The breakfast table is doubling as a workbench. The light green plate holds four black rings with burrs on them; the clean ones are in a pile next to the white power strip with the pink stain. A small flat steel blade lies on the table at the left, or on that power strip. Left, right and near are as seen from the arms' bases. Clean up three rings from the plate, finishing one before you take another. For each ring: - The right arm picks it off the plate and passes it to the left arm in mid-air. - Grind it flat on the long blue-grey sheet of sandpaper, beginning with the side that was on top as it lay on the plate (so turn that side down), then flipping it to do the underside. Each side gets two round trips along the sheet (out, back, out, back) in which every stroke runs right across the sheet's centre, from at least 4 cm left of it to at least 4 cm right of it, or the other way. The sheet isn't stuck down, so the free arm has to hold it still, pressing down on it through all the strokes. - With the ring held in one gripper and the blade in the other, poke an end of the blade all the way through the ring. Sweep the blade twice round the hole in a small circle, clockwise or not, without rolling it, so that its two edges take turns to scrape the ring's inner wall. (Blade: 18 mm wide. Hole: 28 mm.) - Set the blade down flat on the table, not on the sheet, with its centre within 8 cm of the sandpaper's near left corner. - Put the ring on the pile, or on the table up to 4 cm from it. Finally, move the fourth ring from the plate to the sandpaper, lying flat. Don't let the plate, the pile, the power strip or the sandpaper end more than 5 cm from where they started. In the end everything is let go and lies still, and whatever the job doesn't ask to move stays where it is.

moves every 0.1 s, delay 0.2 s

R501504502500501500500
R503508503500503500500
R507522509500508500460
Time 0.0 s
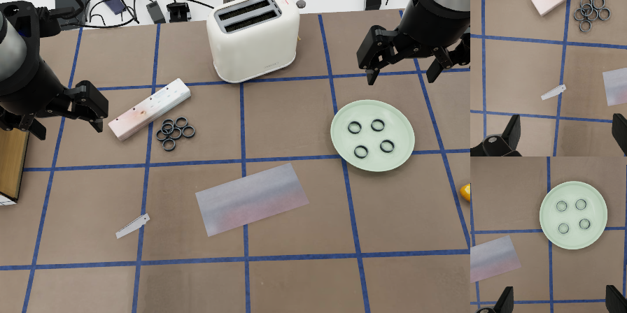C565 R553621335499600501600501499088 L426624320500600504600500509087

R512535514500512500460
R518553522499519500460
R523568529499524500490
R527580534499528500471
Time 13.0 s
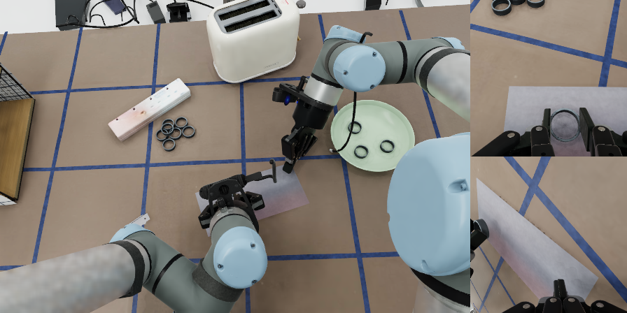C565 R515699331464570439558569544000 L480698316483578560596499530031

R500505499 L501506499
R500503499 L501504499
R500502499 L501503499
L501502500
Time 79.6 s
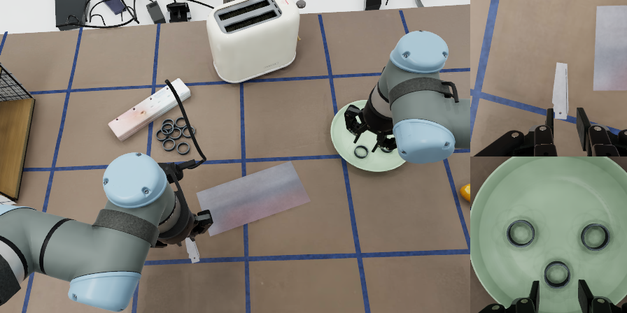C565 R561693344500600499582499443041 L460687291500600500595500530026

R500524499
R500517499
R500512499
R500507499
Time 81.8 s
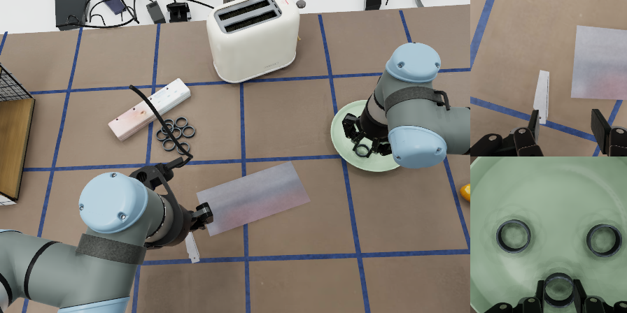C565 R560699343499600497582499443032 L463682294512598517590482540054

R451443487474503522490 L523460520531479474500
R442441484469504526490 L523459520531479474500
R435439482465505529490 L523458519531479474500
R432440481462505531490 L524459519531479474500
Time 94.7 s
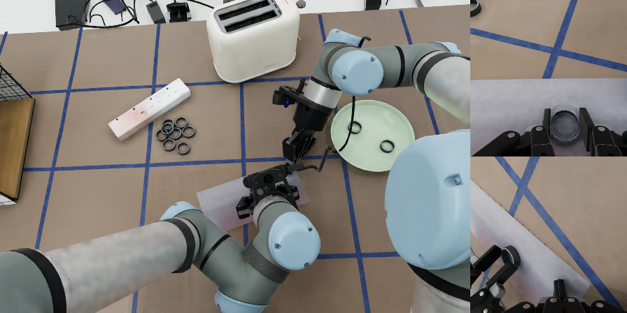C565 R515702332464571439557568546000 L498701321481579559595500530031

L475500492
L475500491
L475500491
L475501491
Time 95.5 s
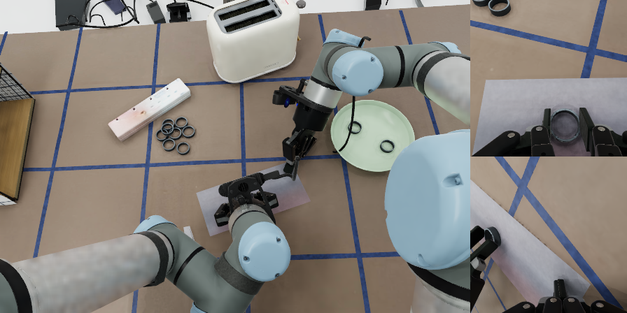C565 R515702332464571439557568546000 L487701317481579559595500530031

L486501495
L492501497
L496501498
L502501500
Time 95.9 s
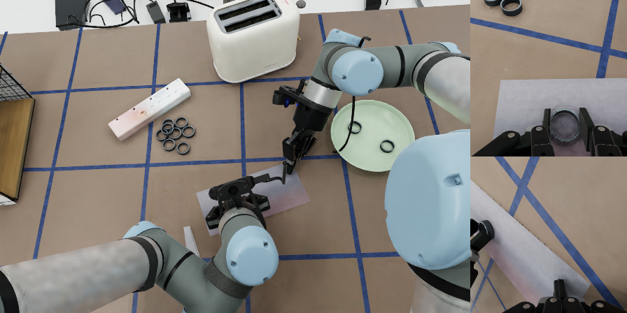C565 R515702332464571439557568546000 L483701316481579559595500530031

L506501502
L512501504
L518501505
L521501506
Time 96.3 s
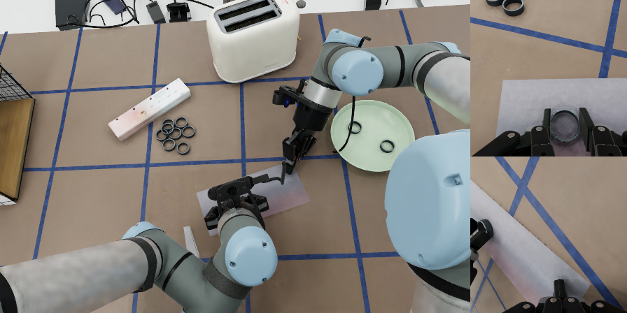C565 R515702332464571439557568546000 L482701316481579559595501530031

L523501506
L524501506
L524500507
L524500507
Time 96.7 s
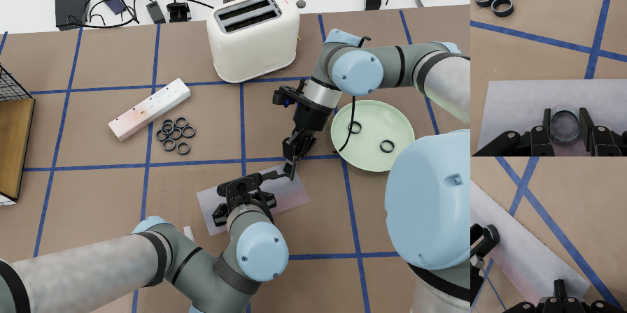C565 R515702332464571439557568546000 L488701318481579559595501530031

L524500507
L524500507
L524500507
L523500507
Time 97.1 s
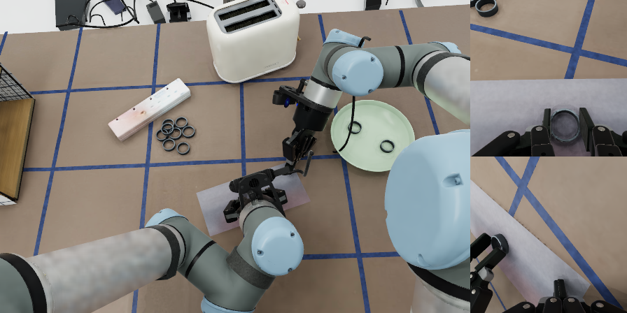C565 R515702332464571439557568546000 L493701319481579559595501530031

L523500507
L523501507
L523501507
L521501507
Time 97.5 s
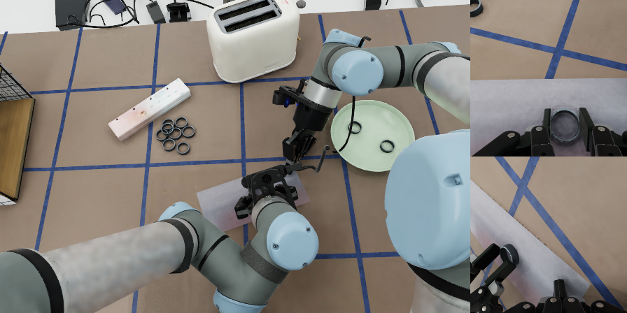C565 R515702332464571439557568546000 L499701321481579559595501530031

L520501506
L516501504
L513501503
L507501501
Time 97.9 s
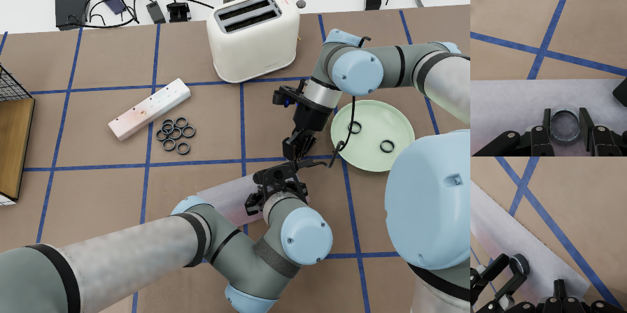C565 R515702332464571439557568546000 L504701323481579559595501530031

L502501500
L496501498
L492501497
L486501495
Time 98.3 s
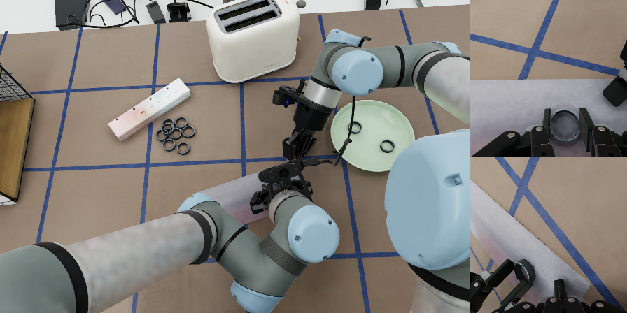C565 R515702332464571439557568546000 L505701323481579559595501530031

L481501493
L477501492
L475501492
L475500492
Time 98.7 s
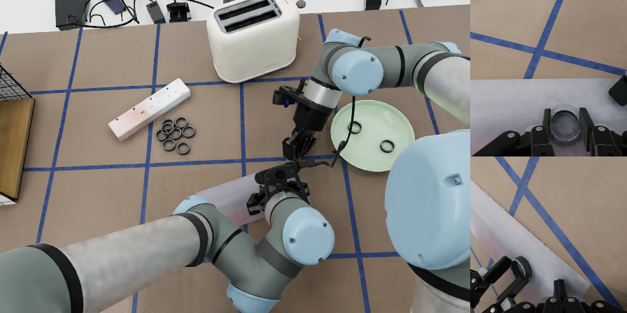C565 R515702332464571439557568546000 L503701323481579559595500530031

L474500492
L475500492
L475500491
L475500491
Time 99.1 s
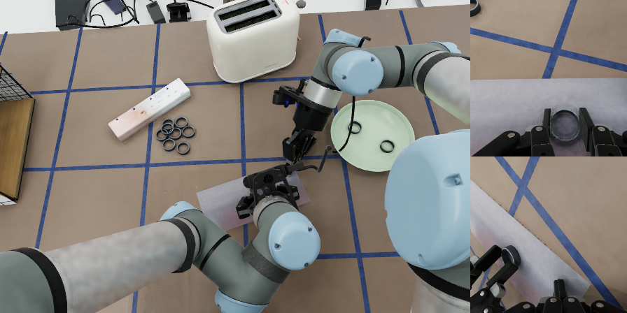C565 R515702332464571439557568546000 L498701321481579559595500530031

L475500491
L475500492
L476500492
L477500492
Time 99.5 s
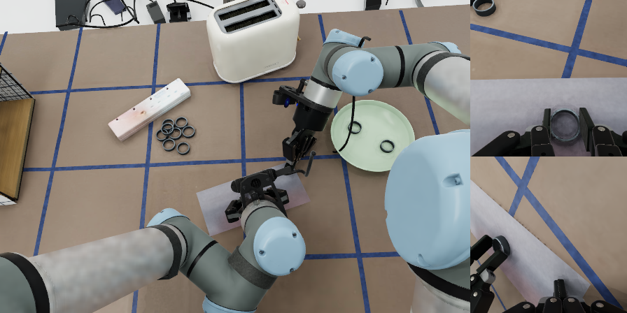C565 R515702332464571439557568546000 L491701319481579559595500530031

L478500493
L480500494
L482500494
L483501495
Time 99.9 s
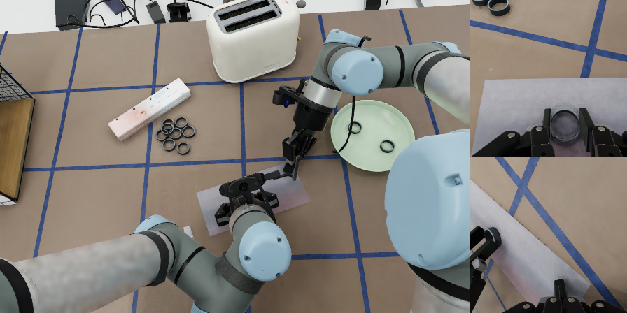C565 R515702332464571439557568546000 L487701317481579559595500530031

L486501495
L489501496
L490501497
L493501497
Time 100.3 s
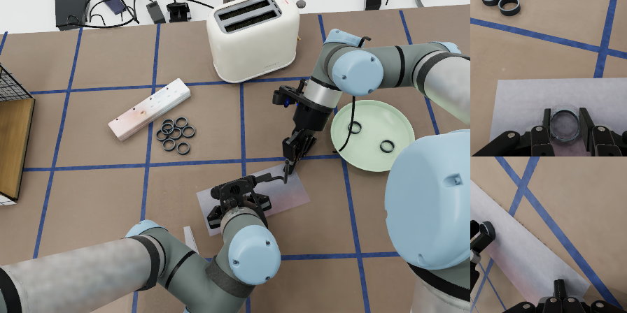C565 R515702332464571439557568546000 L483701316481579559595500530031

L494501498
L496495498
L497488499
L498483499
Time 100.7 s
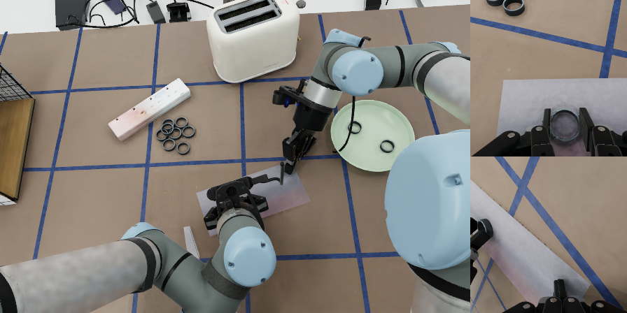C565 R515702332464571439557568546000 L482701316481579559595500530031

L499478500
L499482500
L499486500
L500491500
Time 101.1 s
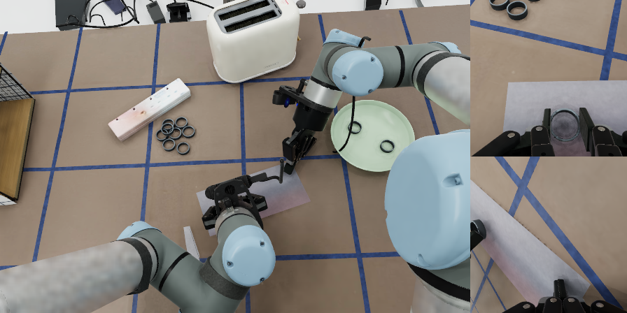C565 R515702332464571439557568546000 L481698315481579558595501530031

L500495500
L500500500
L500500500
hold
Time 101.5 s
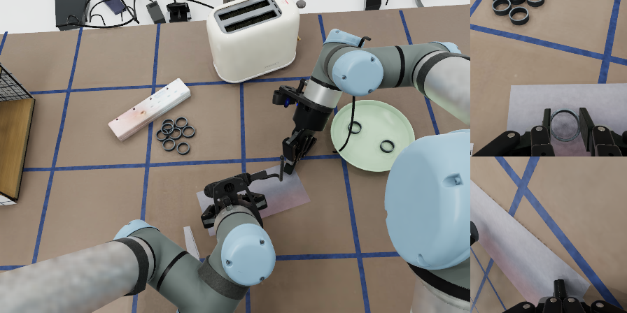C565 R515702332464571439557568546000 L481696315481579558595501530031

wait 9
R500499500 L500497500500500499490
R500497500 L501494500501500498490
R500488500499501499500 L502485501505498493490
R499479500498502498500 L503475502508497488490
R497465500495508494540 L505464504513494479490
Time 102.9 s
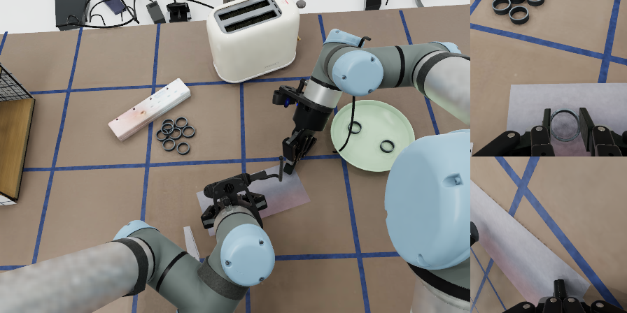C565 R515702332464571439557568546000 L481696315481579559595500530031

R495453501492513491540 L506455505517492472490
R492444501488521486540 L508449506521491466490
R489439501484527482540 L509444506523489462490
R488436502481531479540 L509442506525489460490
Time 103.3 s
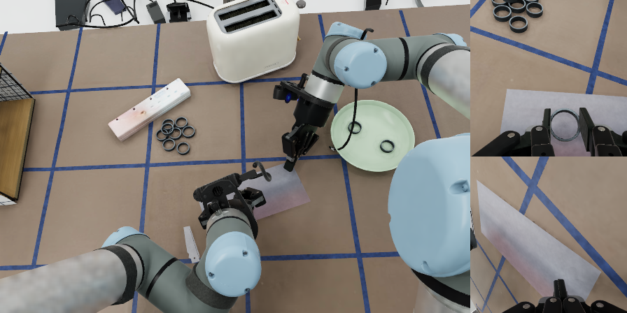C565 R515695332464569438562568539007 L482689316490575565593483534031

R487435502479534477525 L509441505526489458490
R486434502478536476514 L508440505526488458490
R486433502477537475514 L508441505526488458490
R486433502477538475500 L508441505526488457490
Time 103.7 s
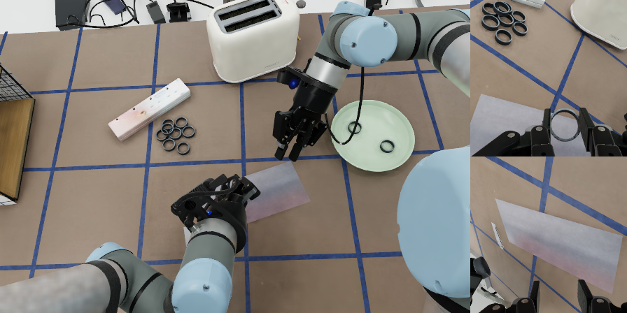C565 R512681332460566437579560512046 L485675317506561579578447534031

R486433502476538475500 L508441504527488457490
R486433502476538475500 L508441504527489457490
R486434501476538475500 L508441504527489457490
R485437499478536476500 L509445506525490460490
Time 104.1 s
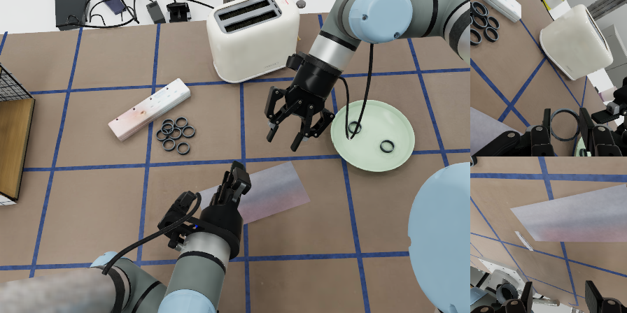C565 R509663332453563438588538471054 L487660319516535592546415524031

R484440497479534477500 L511450508523490463490
R481450492483528481500 L512460510518492471490
R479459488486523485500 L514469512514494477490
R478471485491516490500 L513479511509496485490
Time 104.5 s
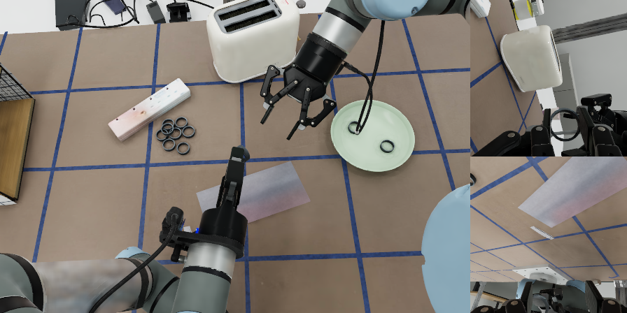C565 R506651332447561441581515444054 L489648321515513598518402510031

R478481483494510494500 L512487510506498491490
R482489485497506496500 L508493507503499495490
R486493488498503498500 L506496505502499497490
R491496492 L503498503
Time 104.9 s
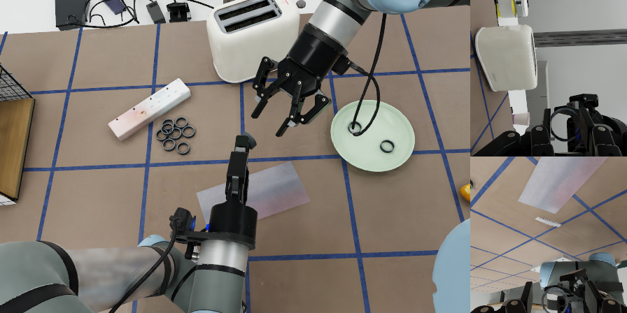C565 R501643329445561444572501431054 L492642323512502599503400501031

R494497495 L502499502
R497498497
R498498498
R499498498
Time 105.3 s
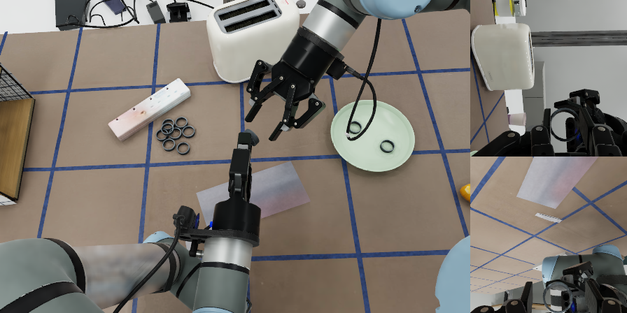C565 R498642327444561444571499429054 L493642324512500599501400500031

hold
hold
hold
hold
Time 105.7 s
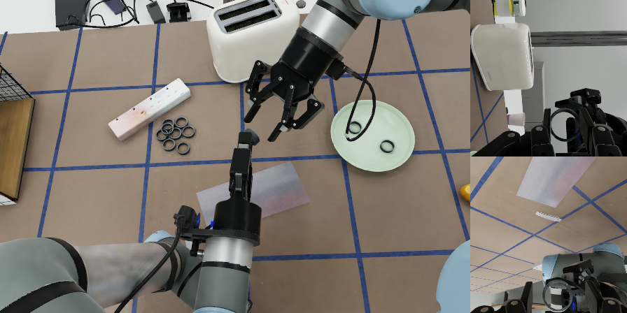C565 R498641326444561444571499429054 L493642324512500599501400500031

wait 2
R499501500
hold
R497502497499501501500
R495503495
R493504494498502502500
R493503494498502502500
R494503495
R496502496
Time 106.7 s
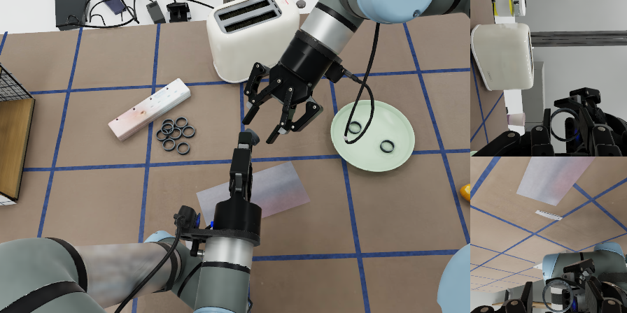C565 R497642326443560444570500429054 L493642324512500599501400500031

R497501497500501501460
R498500498500501500460
R499500499500500500460
hold
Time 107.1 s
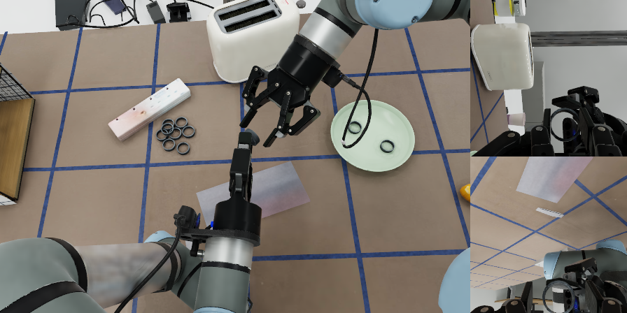C565 R496643324442559444569500428054 L493642324512500599501400500031

R499500500500500500460
R500500500500500500469
R500500500500500500469
R500500500500500500469
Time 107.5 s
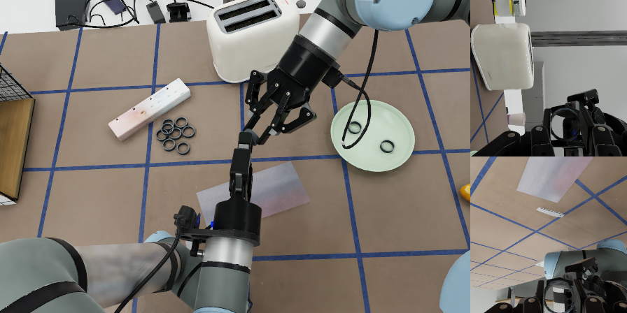C565 R496643324442559444569500428031 L493642324512500599501400500031

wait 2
L500499500500500500523
L500499500500500500523
L500499500500500500523
L499499499500500500523
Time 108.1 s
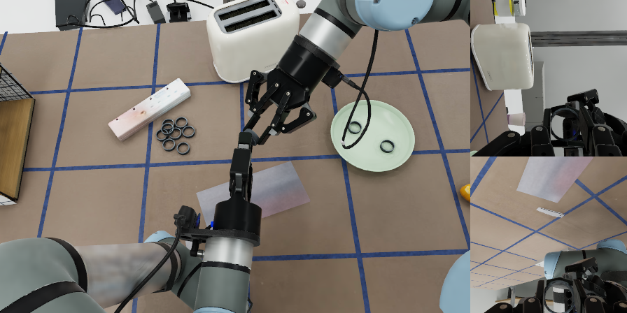C565 R496643324442559444569500428031 L493642324512500599501400500031

R502502502 L496501497500501500516
R504503504502499499490 L494502494
R508509506507496498490 L489507491498503503500
R511515507513493497490 L485512488497505505500
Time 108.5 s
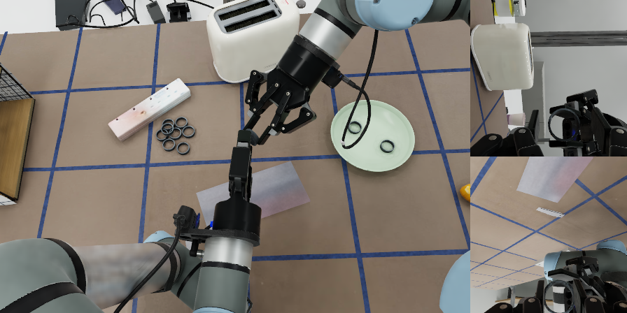C565 R496643324442559444569500428031 L493642324512500599501400500054

R512525506522489495490 L482522489494509509500
R512532503529485493490 L479530489492512513500
R510539501535481491490 L479539492489516516500
R510544500540479490490 L479545494487519519500
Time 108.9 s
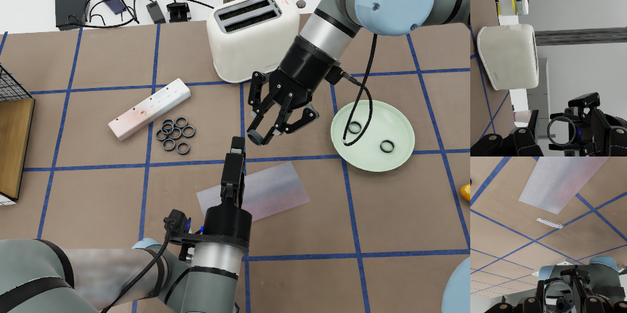C565 R498647326447568448574507433031 L489645321517504598506400503054

R509547499543477489490 L479549495486521521460
R509548499544477489490 L480552496486522521460
R509548498545477489490 L479553496486522522460
R509548498545477489490 L479554496486522522490
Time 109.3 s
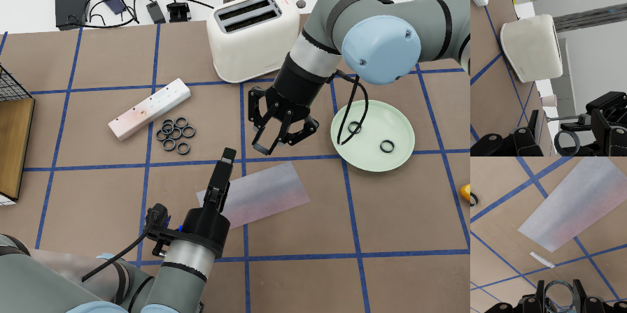C565 R501658325462586466586519452031 L484656321530518594524403511053

R508548498545476489490 L479554496485522522460
R508547498545476489490 L479554496485522522474
R508547497545476488490 L479554496485522521486
R508546497546476488490 L479554496485522521486
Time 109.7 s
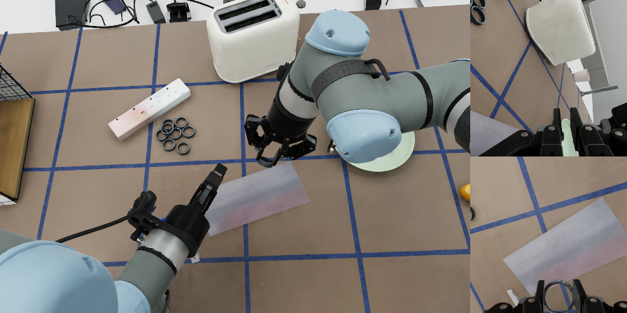C565 R503670325474596495595524479031 L479669320541536584544412516013

R508545496546477489490 L479553496485522521500
R508545496545477489490 L479553497485522521500
R508545495542478490490 L480553497486521520500
R507546495539480490490 L481553497487520519500
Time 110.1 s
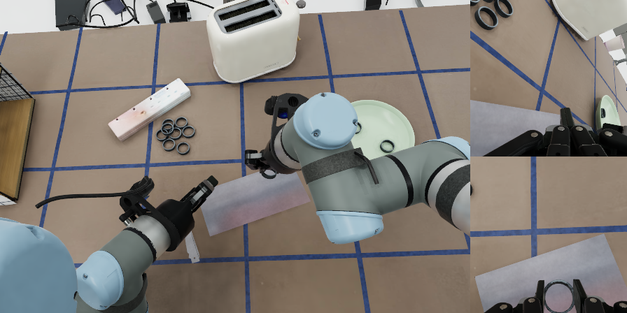C565 R504681325481595523598519503031 L474680320547552572560422517000

R506544495531484492490 L485550498490516515500
R505542495525487493490 L488547498492513512500
R504536496516492495490 L492539499495509508500
R503530497510495497490 L495533499497505505500
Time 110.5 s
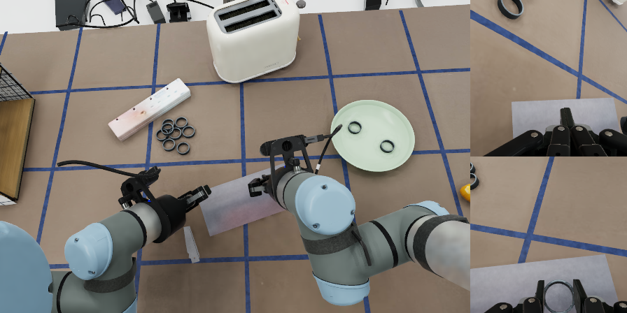C565 R505692325482585550597506524031 L470693319548566558574435514000

R502522498505497498490 L497524499498503502500
R501515499503498499490 L499516500
R501509499 L499510500
R500505500 L500505500
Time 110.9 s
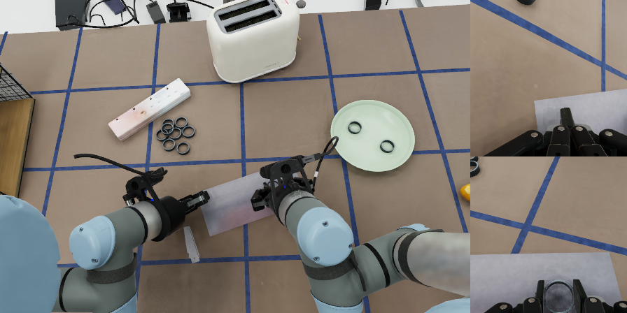C565 R506699324481579558595500530031 L468701319547571553578439512000

R500503500 L500503500
R500502500
hold
hold
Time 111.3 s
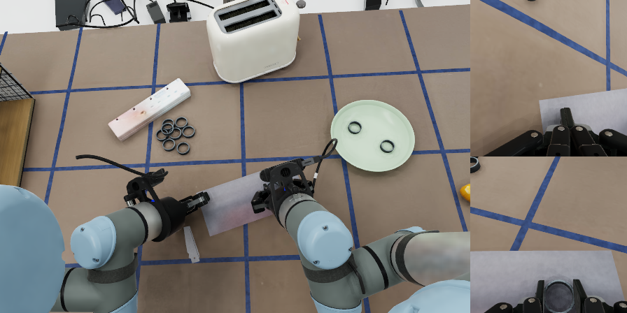C565 R506700324481579559595500531031 L468703319547571552578439512000

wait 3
R500501500
L500502500
L500502500
L500502500
L500502500
L500502500
L500502500
L500502499
L500502499
L500502499
L500503499
L500503499
L500503499
